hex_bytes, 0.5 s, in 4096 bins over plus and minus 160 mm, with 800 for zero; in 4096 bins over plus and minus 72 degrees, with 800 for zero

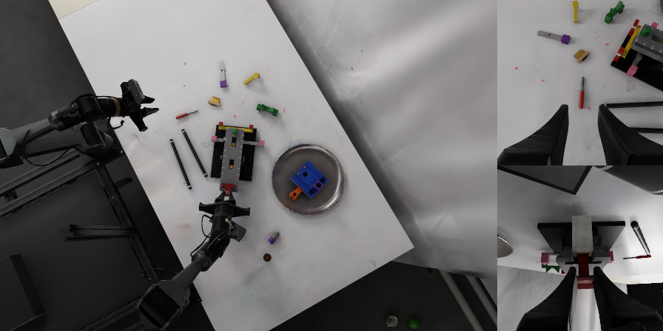R -70 1336 117, 8 70 71, -99 1 10, 16. L -309 1236 398, 61 74 28, 41 0 -91, 29. Camera 1442, 0 99 16, 100 0 0

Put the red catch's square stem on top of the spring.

84F804847800800800FE5800800800800800800B52
